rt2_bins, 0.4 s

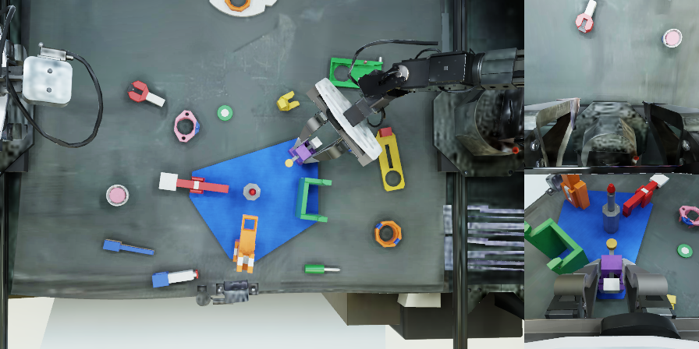R -59 -115 86, -43 57 -70, 79 61 0, 24. L -5 290 244, 1 -7 -100, -100 0 -1, 63. Camera -122 0 852, 3 -6 -100, 0 -100 6

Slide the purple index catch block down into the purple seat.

0 129 128 118 128 128 128 254 128 128 128 128 128 128 0
